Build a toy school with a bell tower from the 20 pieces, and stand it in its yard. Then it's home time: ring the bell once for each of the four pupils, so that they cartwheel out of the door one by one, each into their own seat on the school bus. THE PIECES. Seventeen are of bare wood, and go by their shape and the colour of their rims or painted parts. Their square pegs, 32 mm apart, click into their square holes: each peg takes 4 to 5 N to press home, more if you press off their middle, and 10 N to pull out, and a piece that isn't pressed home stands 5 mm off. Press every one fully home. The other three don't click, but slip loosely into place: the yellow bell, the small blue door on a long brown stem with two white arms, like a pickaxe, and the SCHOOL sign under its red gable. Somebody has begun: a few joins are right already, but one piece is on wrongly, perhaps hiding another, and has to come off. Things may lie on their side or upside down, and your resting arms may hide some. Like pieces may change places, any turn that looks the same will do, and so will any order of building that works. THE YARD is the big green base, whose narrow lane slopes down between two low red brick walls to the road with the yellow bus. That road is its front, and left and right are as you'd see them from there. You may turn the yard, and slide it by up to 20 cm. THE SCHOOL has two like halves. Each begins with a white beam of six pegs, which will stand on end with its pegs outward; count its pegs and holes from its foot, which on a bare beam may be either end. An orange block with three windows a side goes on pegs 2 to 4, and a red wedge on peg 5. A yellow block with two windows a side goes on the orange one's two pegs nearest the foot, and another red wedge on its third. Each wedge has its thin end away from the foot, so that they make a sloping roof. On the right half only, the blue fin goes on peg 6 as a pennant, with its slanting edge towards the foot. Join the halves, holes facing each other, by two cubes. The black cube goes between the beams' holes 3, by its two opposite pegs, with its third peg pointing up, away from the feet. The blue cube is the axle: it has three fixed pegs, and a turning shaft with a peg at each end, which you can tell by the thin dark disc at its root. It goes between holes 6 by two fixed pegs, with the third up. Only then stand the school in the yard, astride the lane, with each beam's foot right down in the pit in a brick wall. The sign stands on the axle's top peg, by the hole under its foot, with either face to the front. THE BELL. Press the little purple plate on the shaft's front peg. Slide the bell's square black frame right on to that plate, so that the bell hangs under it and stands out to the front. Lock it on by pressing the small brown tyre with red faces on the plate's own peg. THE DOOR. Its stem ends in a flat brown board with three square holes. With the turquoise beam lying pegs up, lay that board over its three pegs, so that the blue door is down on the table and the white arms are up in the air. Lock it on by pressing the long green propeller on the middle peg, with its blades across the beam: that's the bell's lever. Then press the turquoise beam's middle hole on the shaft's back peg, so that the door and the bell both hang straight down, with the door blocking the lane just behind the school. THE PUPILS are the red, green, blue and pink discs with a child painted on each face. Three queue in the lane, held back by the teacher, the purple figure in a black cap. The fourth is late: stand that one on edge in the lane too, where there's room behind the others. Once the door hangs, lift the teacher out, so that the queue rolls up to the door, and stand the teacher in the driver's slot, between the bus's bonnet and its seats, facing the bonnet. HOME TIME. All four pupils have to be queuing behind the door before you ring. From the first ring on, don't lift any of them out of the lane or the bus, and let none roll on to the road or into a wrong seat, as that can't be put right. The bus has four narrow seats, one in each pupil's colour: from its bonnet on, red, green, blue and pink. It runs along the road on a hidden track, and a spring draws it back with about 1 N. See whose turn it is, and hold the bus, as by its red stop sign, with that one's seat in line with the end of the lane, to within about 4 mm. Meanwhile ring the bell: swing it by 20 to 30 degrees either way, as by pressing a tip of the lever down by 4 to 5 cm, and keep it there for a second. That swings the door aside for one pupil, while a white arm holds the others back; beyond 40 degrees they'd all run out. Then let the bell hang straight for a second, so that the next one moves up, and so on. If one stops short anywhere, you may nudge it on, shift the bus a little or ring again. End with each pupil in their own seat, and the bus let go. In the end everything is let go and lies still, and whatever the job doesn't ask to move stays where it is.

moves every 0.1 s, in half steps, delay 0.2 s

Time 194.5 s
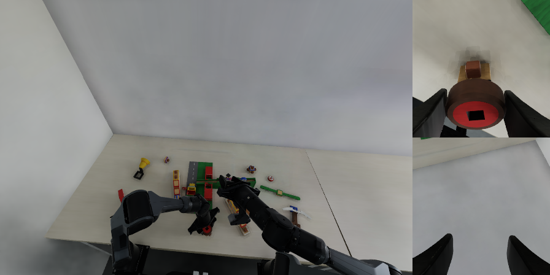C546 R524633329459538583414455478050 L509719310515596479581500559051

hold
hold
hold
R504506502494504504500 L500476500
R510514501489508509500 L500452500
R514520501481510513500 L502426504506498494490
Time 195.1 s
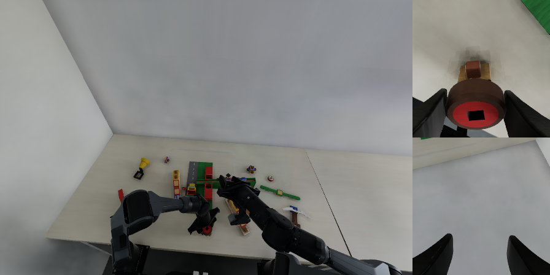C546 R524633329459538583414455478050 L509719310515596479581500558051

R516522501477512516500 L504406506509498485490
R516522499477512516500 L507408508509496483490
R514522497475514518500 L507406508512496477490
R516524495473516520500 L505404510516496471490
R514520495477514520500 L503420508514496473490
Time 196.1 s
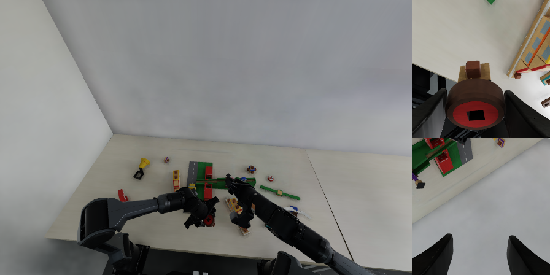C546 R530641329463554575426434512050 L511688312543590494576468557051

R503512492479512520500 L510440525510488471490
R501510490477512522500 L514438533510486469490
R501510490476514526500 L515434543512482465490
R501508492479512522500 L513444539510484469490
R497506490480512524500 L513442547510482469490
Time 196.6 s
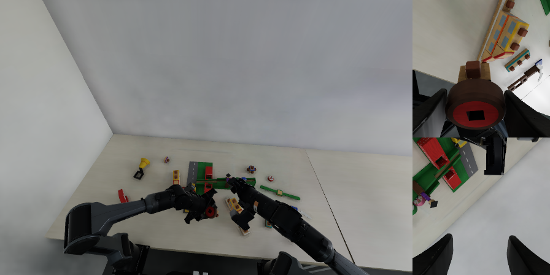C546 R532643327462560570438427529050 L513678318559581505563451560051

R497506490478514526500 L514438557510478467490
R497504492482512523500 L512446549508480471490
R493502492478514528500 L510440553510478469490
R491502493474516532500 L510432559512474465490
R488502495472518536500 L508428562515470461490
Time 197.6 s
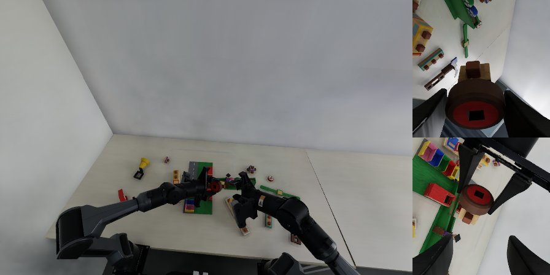C546 R530644325452563561473423558050 L518660337580547538516423562051

R491514511 L499464482512490473490
R492510507 L498466478512492473490
R492508505 L499468482512494477490
R494508504 L497472490509494481490
R492508505 L495472490507496483490
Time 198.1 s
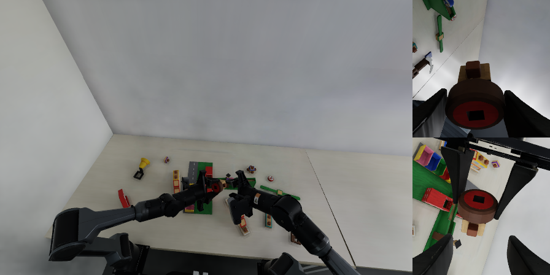C546 R528647327452564560475424560050 L518657334583532546501417556051

R494506504 L495472488507496483490
R496504502 L493470486507496481490
L493472486507496481490
L493474490503496484490
L494476496503496488490
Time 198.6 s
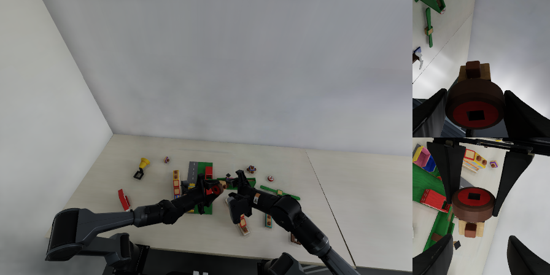C546 R528647328451563561476424560050 L518656331584524548495415552051

L494478500501498490490
L496480500501498492490
L496482500501498492490
L496480500502498494490
L496484500
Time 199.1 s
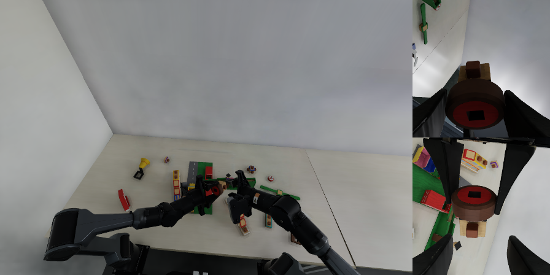C546 R528647328451563560476424560050 L518655331584522549492415552051

L498490500
L500494500
hold
hold
hold
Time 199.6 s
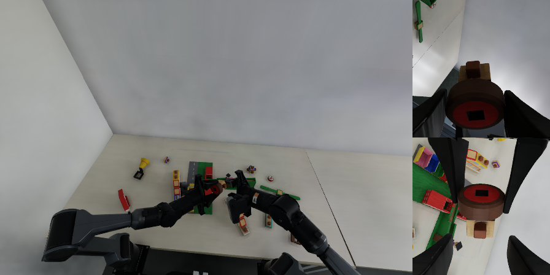C546 R527648328451564560476424561050 L517653331584520550490415551051

R494508506
R489514513
R487520517500498502500
R485522519
R483522519
R485518521
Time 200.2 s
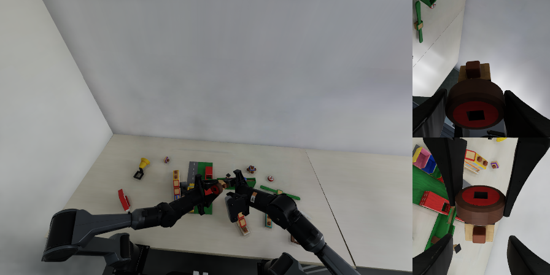C546 R525651330450564559475424561050 L517653331584520550490415551051

R491510515
R491508513
R493508511
R491510511
R493508509
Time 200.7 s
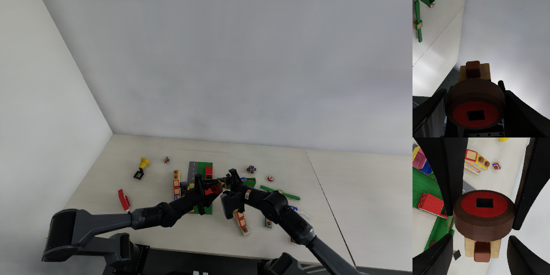C546 R523654333450563559476424561050 L517653331584520550490415551051

R493510509
R491510509
R492508507
R494504504502500502460
R498500500502500502460
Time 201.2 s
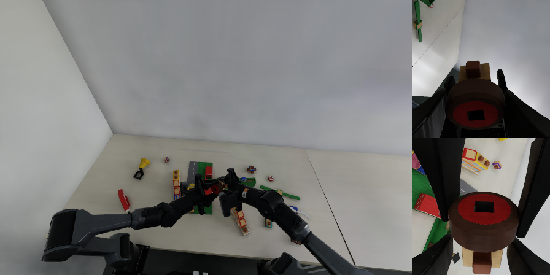C546 R522656335451564559476424561050 L517653331584520550490415551051

R498498500502500500465
R498500498500500500470
R498500498500500500470
R498500498500500500470
hold
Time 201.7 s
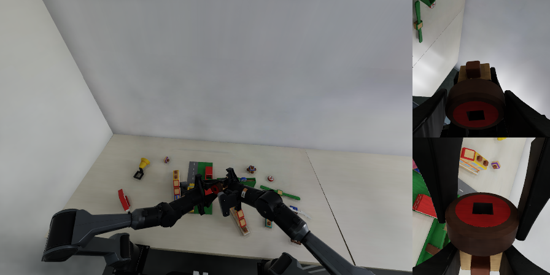C546 R521656336451563560477424560031 L517653331584520550490415551051

hold
hold
hold
R502502500 L498498498
R504502504 L498498496
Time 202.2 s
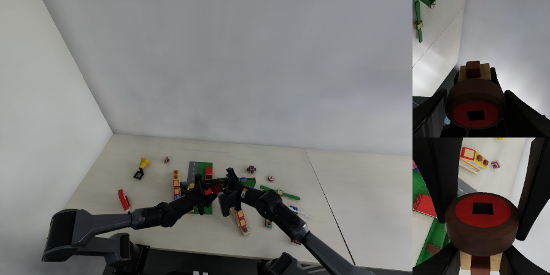C546 R521656336451563560477424560031 L517653331584520550490415551051

R506504506 L496498494
R511506507 L496498494
R513508509 L493498492
R515508511 L493496490
R517508513 L493498492
R519510515 L495498492
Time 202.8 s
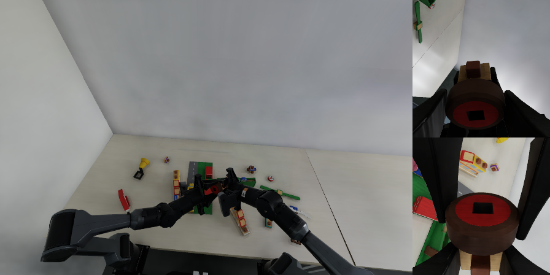C546 R521656336448562559477423560031 L517653331584520550490415551051

R521510515 L495498492
R521512517 L496498494
R523512516500504496490 L496498494
R525512518500506496490 L498498494
R527512520500506494490 L498500496
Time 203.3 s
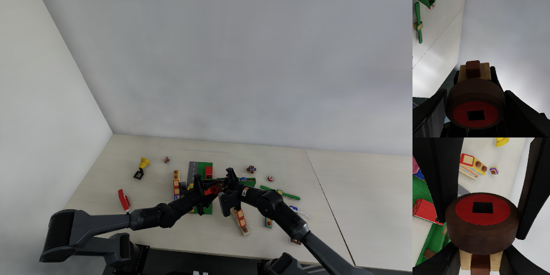C546 R520656335447561558477423560031 L517652330584520550490414551051

R528514522500506494490 L500500496
R530514522500508494490
R532514524500508494490
R536516528500508494490
R540518531499508492490
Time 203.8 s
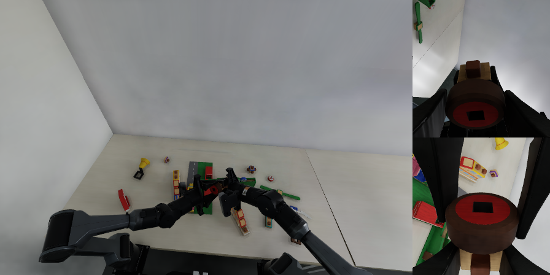C546 R520656335445561557477423559031 L516652330584520550490414550051

R543520535499510492490
R547520539501510492490
R551520540501512492490 L500500496
R555522544501514492490
R555520544503514490490
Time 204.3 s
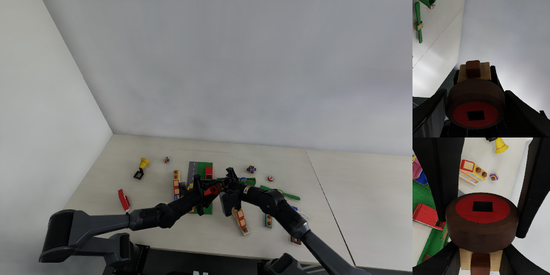C546 R520656335443561555476423560031 L516652330584520550490414551051

R553520544503516490490
R553518544505516490490 L502500500
R553516544505516490490 L504502502
R553516544505518490490 L506502504
R553514544507518489490 L508502505
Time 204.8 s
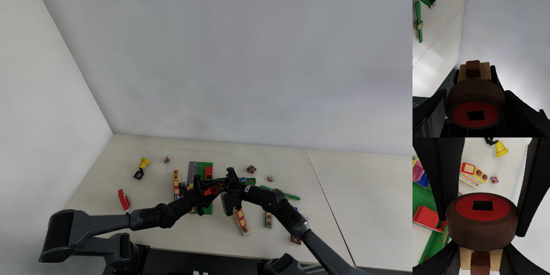C546 R520656335441561554476424560031 L517653330584520550490415551051

R551514542507516489490 L506500506
R549512543507516489490 L504498506
R547512543507516489490 L504496504
R536510534505512492490 L504498504
R509500507 L504506506
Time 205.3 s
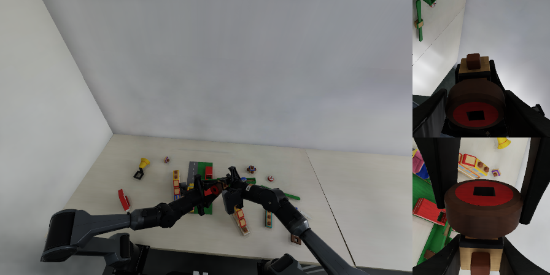C546 R526659341449563559476424560031 L517652330585519550489415552051

R496496496 L505506508
R494496494 L505506508
R494496494 L504508506
R496496494 L502510504
R496498494 L500506504
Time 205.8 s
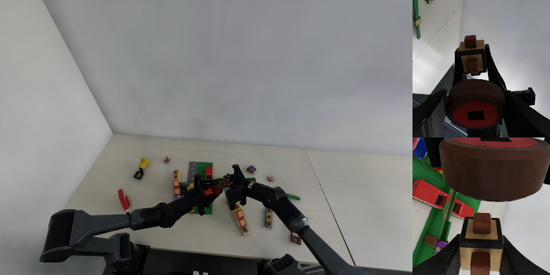C546 R528659342451563560476424560031 L518652330585519549489415552051

R496498496 L500504504
R498498496 L498502502
R498498496
hold
hold
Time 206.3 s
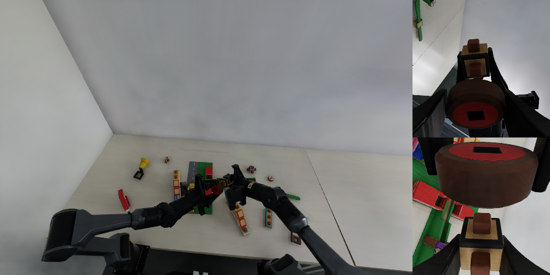C546 R528659342450563560476424560031 L518653331585520549490415551051

hold
L489498493502500502490
L477498488502500506490
L466514498505502518490
L461534511506504530490
L457556521505508542490
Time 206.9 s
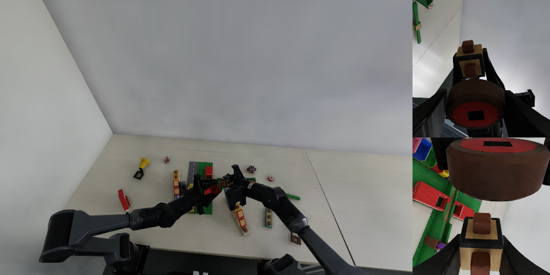C546 R528659342450563560476424560031 L515651331584520551491413548051

L454564525505510548490
L450566526504510550490
L446568526504512550490
L442570524502512550490
L441568522499512548490
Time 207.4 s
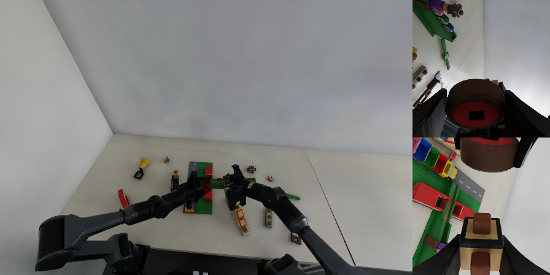C546 R527659342450563560477424560031 L505662338576542550519412544051

L461548511496510532490
L461550511492510533490
L457558515490510535490
L465548513490508529490
L463550511488510531490
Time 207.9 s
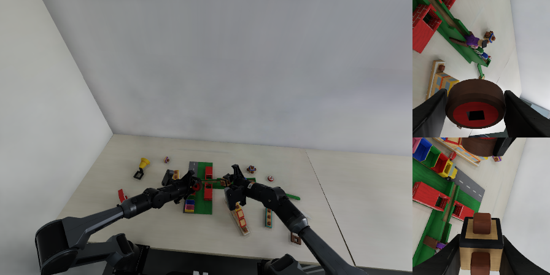C546 R528659342450563560476424560031 L495673344565561546544421543051

L457556513486510533490
L463548511488510527490
L459552509484510529490
L453556509480510531490
L460548505482508525490
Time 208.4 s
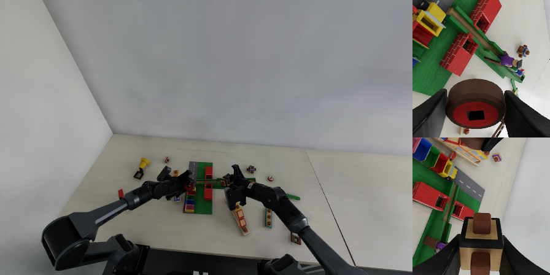C546 R528659342450563560476424560031 L486682348553575539561434544051

L454552503478510526490
L450556506476510528490
L458546503478510524490
L452548499476510524490
L446552498472510524490
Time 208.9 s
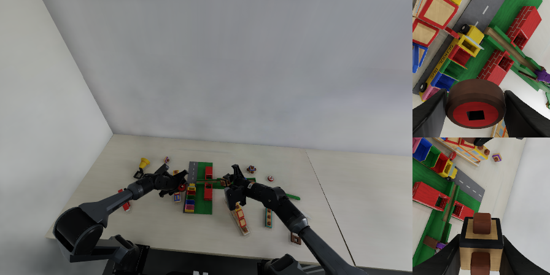C546 R528659342450563560476424560031 L476693351539588526574453548051

L454546495473510520490
L449548492471510520490
L443550492467510518490
L451542489471508516490
L447544486469510514490
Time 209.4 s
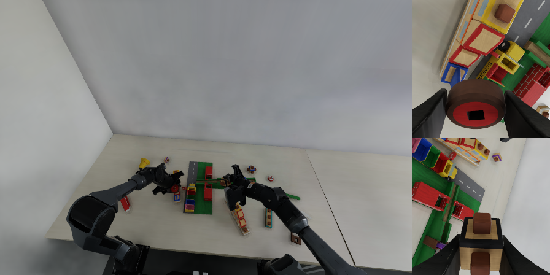C546 R528659342450563560476424560031 L466702353527596509582472550051

L441546482465510515490
L447540482467508512490
L450538477469508510490
L456534477471506508490
L460532479472506506490
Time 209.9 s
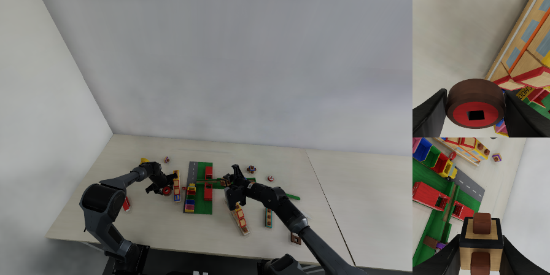C546 R528659342450563560476424560031 L454711352518598491587489549051

L466526478476504504490
L477516482482504503490
L485514485486502501490
L491516487490502501490
L493518486490500501490
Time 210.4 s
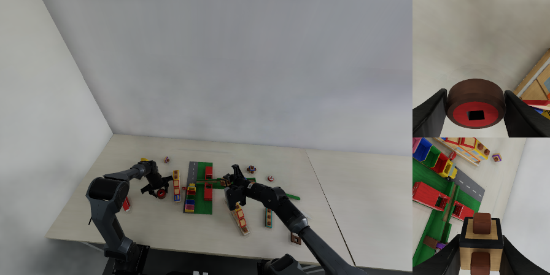C546 R528659342450563560476424560031 L448717351514597480588497547051

L495518486492500501490
L495518488492500501490
L493518488494500500490
L493518488494498500490
L495512486494498500490
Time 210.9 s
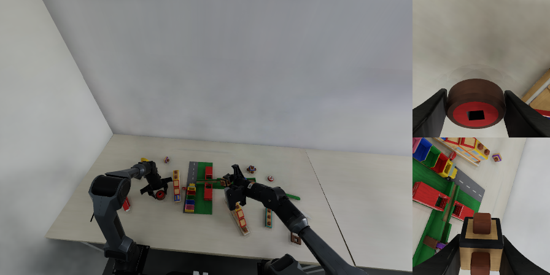C546 R528659342450563560476424560031 L446720351514596477589498546051

L499508484494498500490
L499506484494500500490
L499504484494500500490
L501504484492500501490
L501504484492498499490
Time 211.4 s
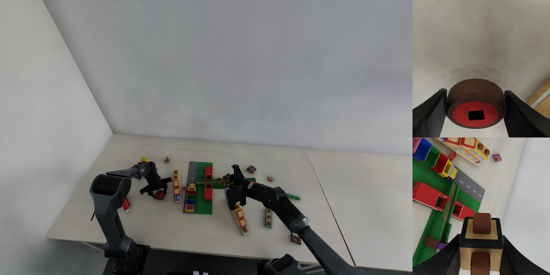C546 R528659342450563560476424560031 L446721351514596478589498546051

L501504486494498498490
L499502488
L501500492
L502498496
hold
hold
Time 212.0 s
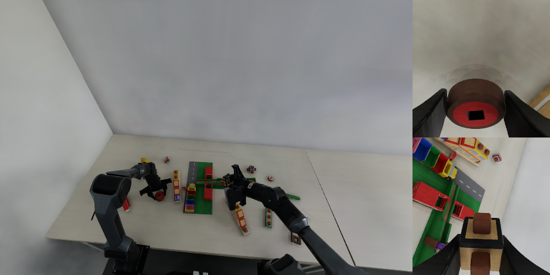C546 R528659342450563560476424560031 L446722350514596476588499547051

hold
hold
hold
hold
L500506500
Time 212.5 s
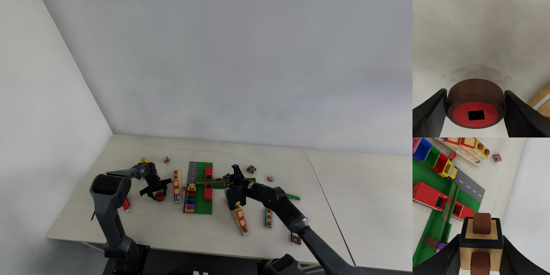C546 R528659342450563560476424560031 L446721349514596475588499547051

L502512500500502500490
L502512500
L502516500
L502518502
L502516504
L502514506
L501512508
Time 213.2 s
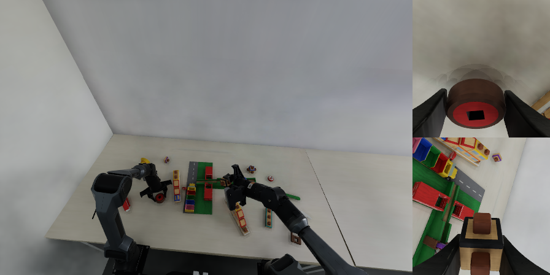C546 R528659342450563560476424560031 L446724348514595473589500546051

L500512506
L500514506
L500510506
L500508506
L502506506
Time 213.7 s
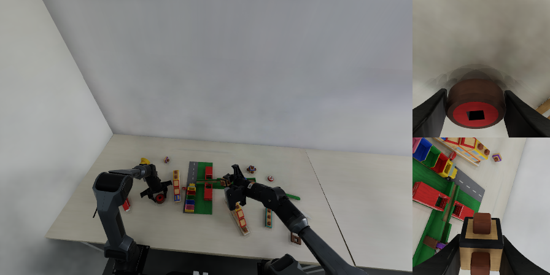C546 R528659342450563560476424560031 L446725348514595473589500546051

L502506506
L500504506
L500504504
L500504504
hold
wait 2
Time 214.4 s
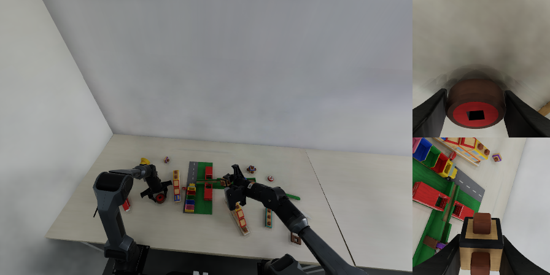C546 R528659342450563560476424560031 L446726349514596474589499546051

hold
L502500500500502500520
L500500500500502500520
L500500500500502500516
hold
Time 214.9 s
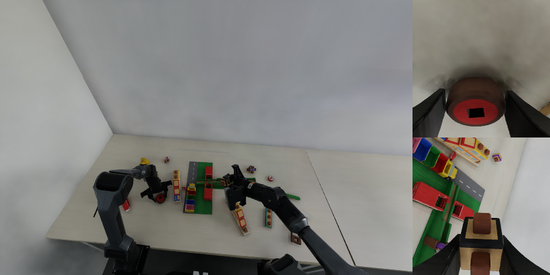C546 R528659342450563560476424560031 L446726349514596475589499546069

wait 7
L498478506
L495456510
L505432516508502495500
L517418517514504493500
L539424511523508486494
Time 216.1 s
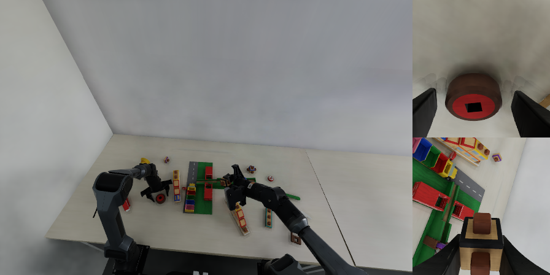C546 R528659342450563560476424560031 L446722350515596476589498545070

L559434506531510480494
L566444499536512477491
L566452495538512477493
L564452497543510479491
L562452500543508479493
